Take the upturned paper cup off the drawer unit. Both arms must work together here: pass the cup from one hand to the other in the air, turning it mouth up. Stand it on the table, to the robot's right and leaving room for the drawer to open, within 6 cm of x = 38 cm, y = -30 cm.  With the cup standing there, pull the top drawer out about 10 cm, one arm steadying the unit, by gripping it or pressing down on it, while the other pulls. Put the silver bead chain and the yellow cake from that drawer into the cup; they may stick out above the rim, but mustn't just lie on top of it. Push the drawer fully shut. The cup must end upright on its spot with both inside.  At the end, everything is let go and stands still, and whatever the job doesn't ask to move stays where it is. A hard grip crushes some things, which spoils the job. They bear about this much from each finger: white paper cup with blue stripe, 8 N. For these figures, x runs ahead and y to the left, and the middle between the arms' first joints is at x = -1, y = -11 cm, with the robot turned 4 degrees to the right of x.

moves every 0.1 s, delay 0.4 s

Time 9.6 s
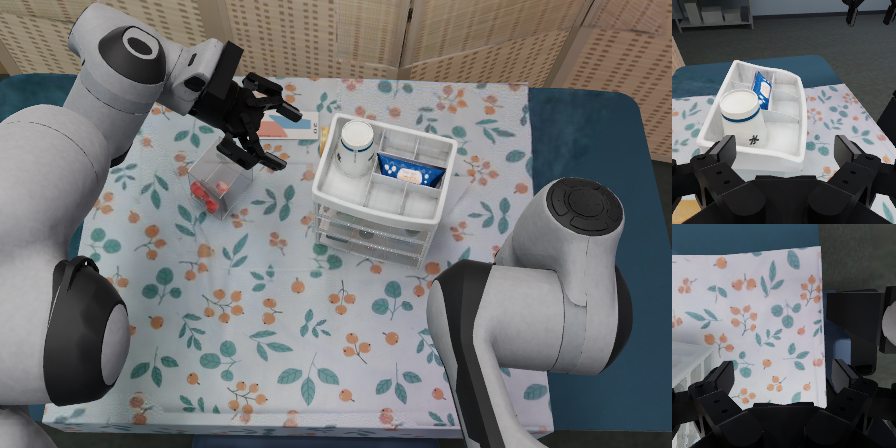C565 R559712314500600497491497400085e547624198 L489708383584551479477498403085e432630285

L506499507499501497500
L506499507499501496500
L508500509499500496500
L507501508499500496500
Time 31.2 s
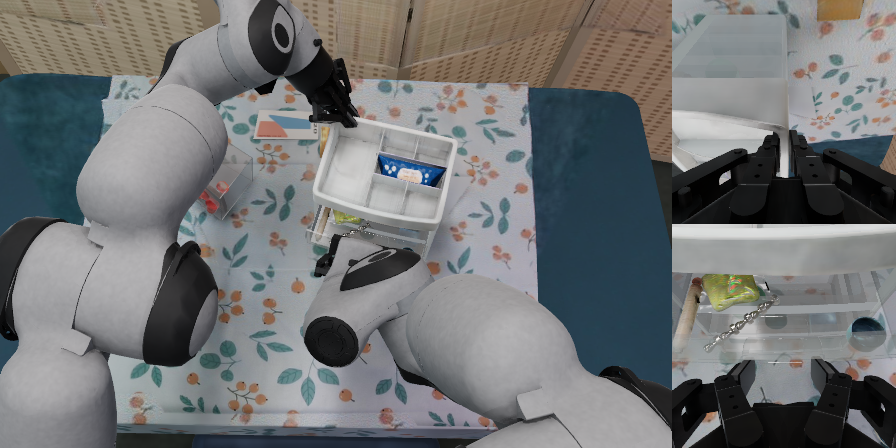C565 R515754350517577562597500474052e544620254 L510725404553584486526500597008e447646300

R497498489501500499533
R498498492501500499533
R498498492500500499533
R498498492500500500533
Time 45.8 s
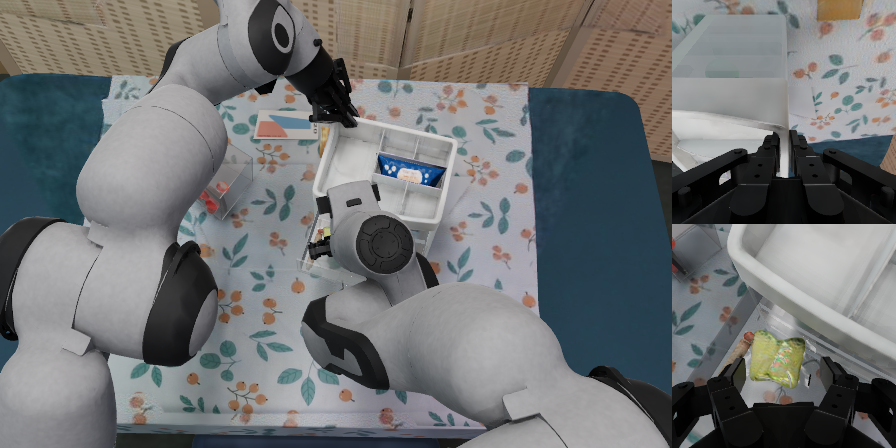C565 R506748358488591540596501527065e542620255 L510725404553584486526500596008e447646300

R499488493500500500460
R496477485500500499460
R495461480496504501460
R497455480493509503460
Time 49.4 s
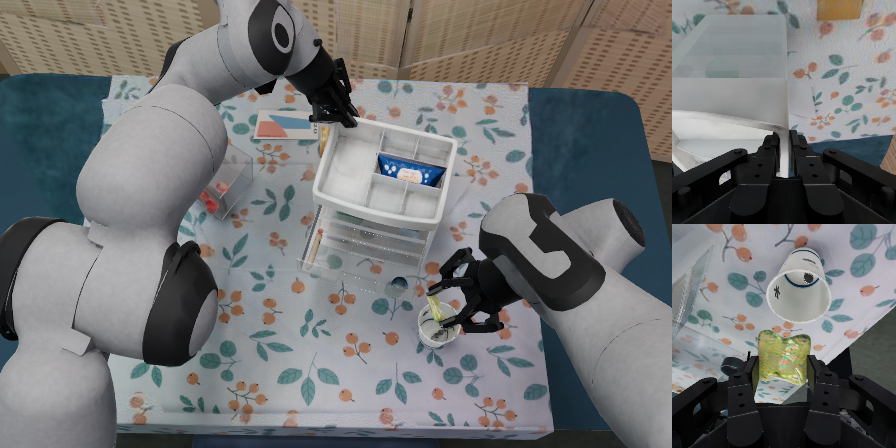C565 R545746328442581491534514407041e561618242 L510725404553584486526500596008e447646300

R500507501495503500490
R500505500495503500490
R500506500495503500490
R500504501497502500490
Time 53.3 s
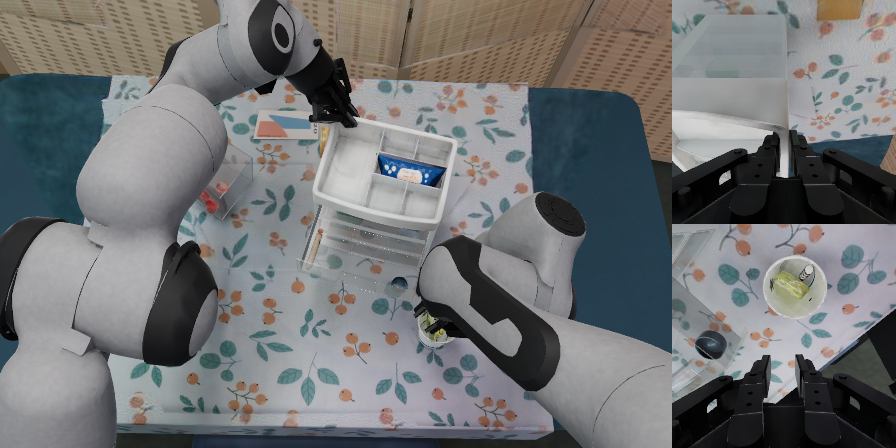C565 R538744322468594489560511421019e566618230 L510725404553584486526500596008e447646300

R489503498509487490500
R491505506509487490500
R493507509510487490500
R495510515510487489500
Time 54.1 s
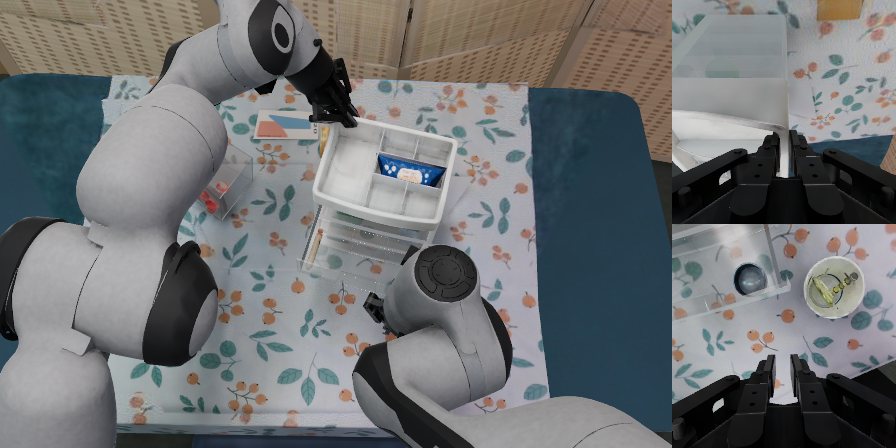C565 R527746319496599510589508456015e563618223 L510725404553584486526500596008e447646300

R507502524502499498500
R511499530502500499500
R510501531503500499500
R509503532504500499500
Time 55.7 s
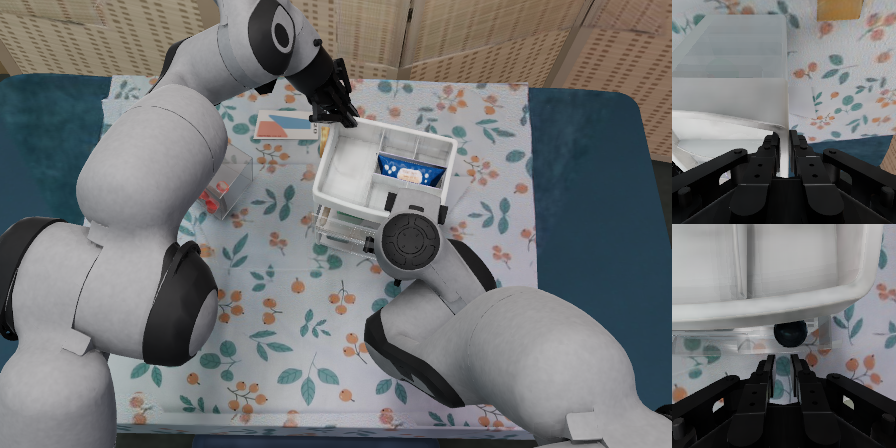C565 R532750353509594532597500474015e548618250 L510725404553584486526500596008e447646300

R503501507
R502501506
R502501505
R502501504
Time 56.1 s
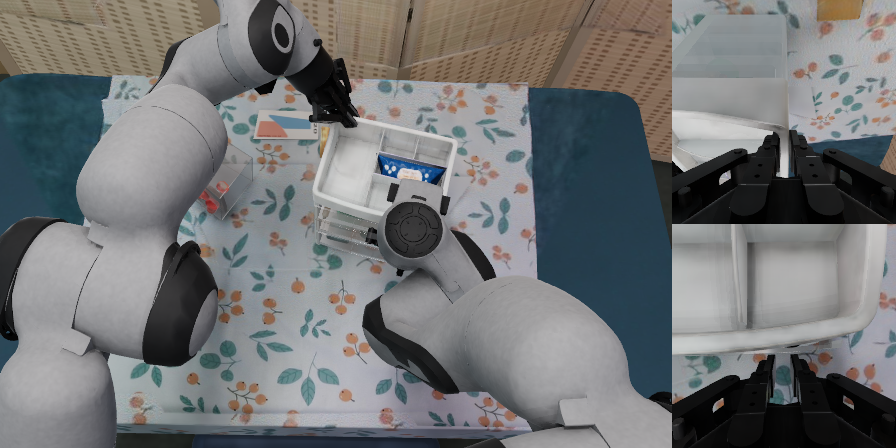C565 R533750356509594532597500474015e548619253 L510725404553584486526500596008e447646300

R502501503
R501501502
R501501502
R501501502
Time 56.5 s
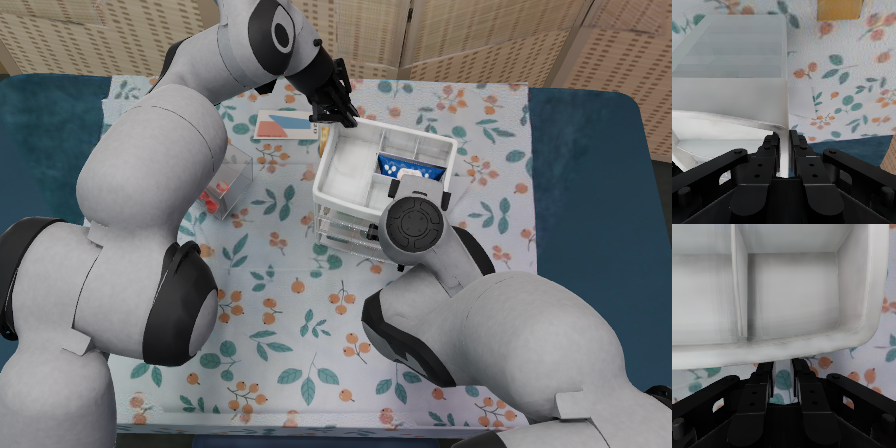C565 R533750358509594532597500474015e547619254 L510725404553584486526500596008e447646300

R501501502
R501501502
R501501502
R501501502
R501501502
R501501502
R501501502
R501500502
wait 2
R500500499
R500500497
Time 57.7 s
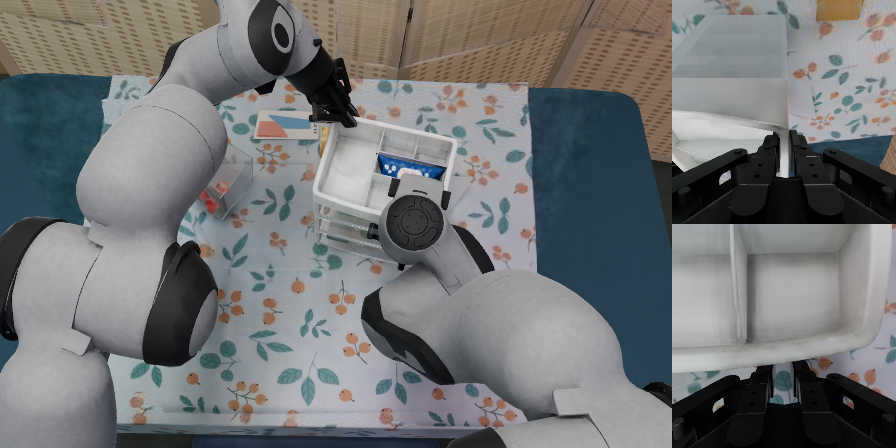C565 R533750358509594532597499474015e547619254 L510725404553584486526500597008e447646300

R497499488 L500500499500500500527
R495499480 L500500499500500500527
R492490471 L500500500500500500526
R491481470 L500499502500499500517
R491474468 L489482505500499500508
R491473467 L479466508
R495485479 L477465508
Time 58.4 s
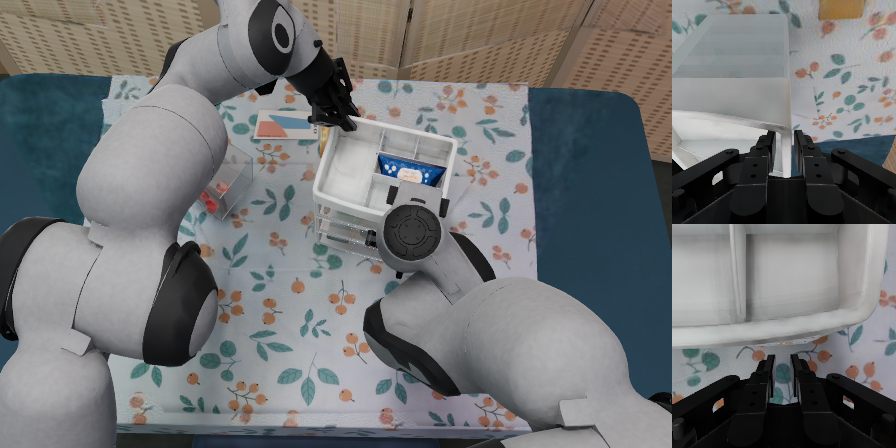C565 R532750354509594532597499474015e549619250 L510725404553584485527500596022e447646300

R498496491 L486479505
R500504499 L497494504
R499502499 L497494504
R500499498 L494491504
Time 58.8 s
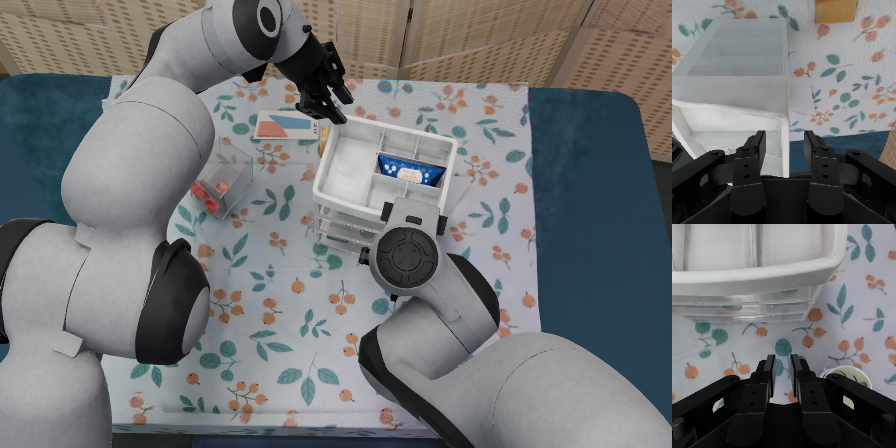C565 R529740343509594533597500474015e554617235 L505716405553584485527500596035e445644299

R500500497 L494492503
R500500497 L496493503
R500500497 L496493503
R500500497 L496493504
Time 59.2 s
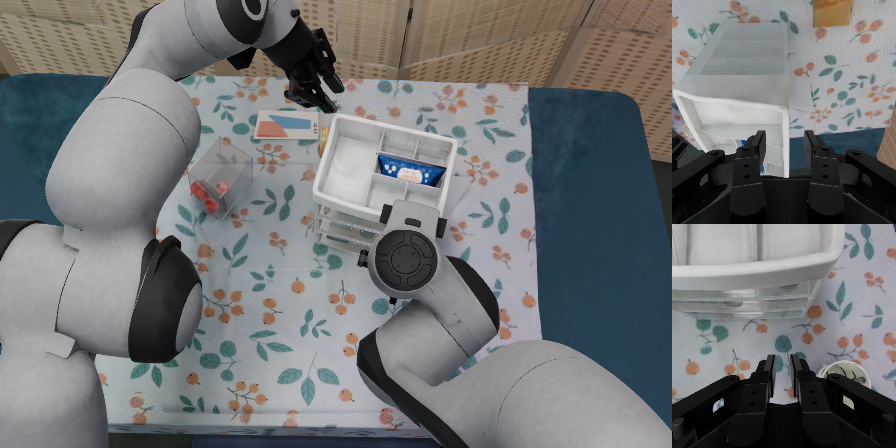C565 R529740342509594532597499474015e554616234 L502712406553584485527500596035e443644299

R500500497 L496495503
R500500497 L498498502
R500500497 L500500502
L500500502
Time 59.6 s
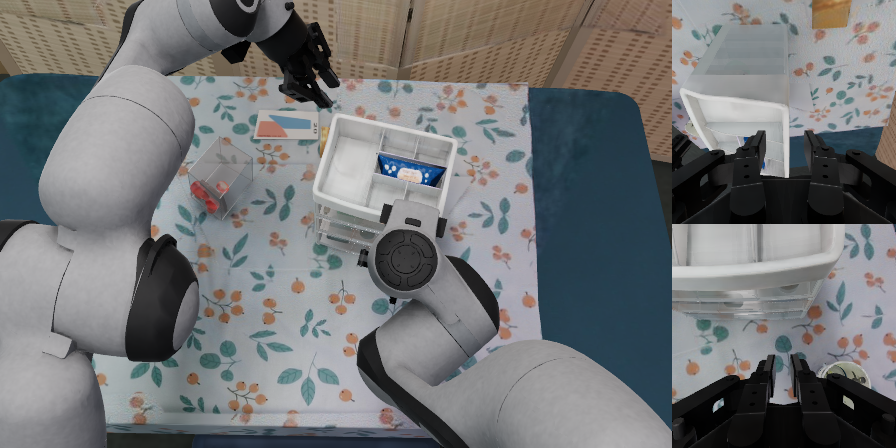C565 R529740342509594532597499474015e554616234 L500709406553584485527500596035e443643299

L500500502
L500500502
L500500502
L500500503
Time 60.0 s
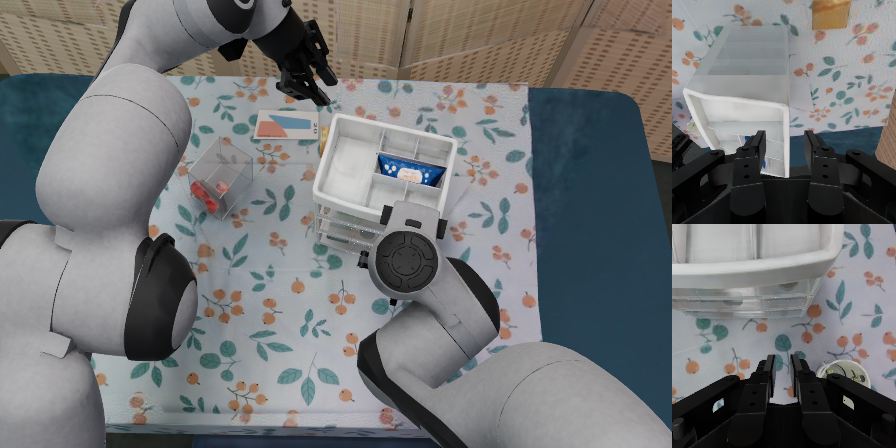C565 R529740342509594532597499474015e554616233 L500708407553584485527501596035e442643299

L500500503
L500500502
L500500502
L500500502
L500500502
L500500502
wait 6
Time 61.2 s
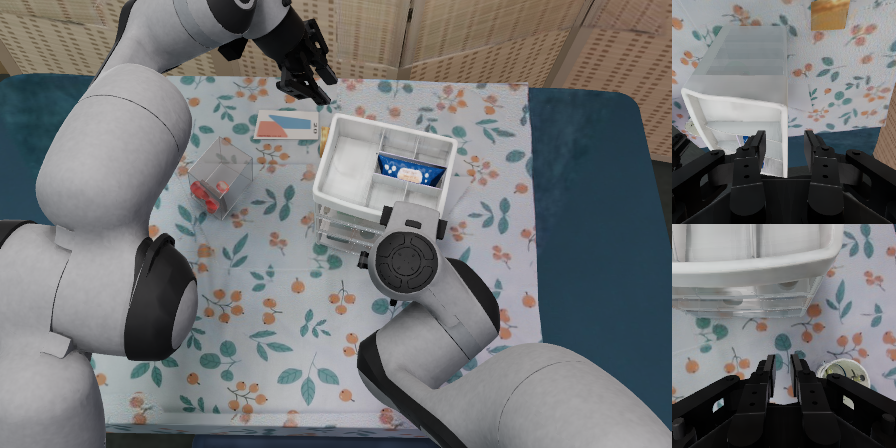C565 R529740341509594532597499474015e555616233 L500708407553584485526500596035e442643299

hold
hold
hold
hold
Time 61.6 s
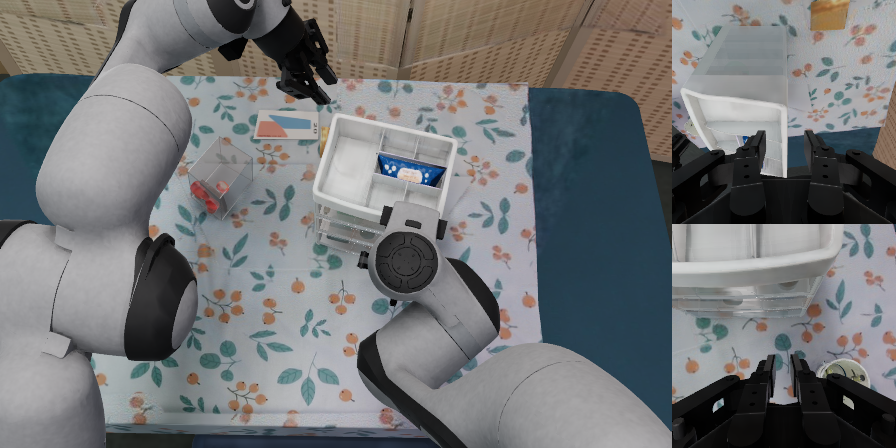C565 R529740341509594532597499474015e555616233 L500708407553584485526500596035e442643299

hold
hold
hold
hold
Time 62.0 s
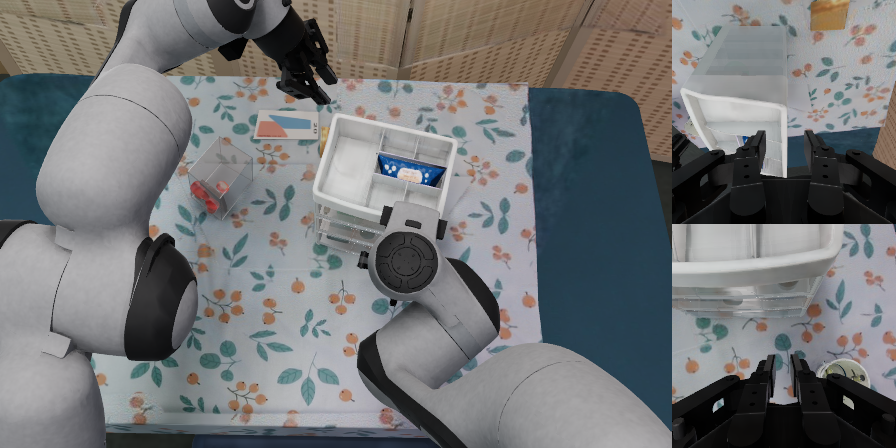C565 R529740341509594532597499474015e555616233 L500708407553584485526500596035e442643299

done
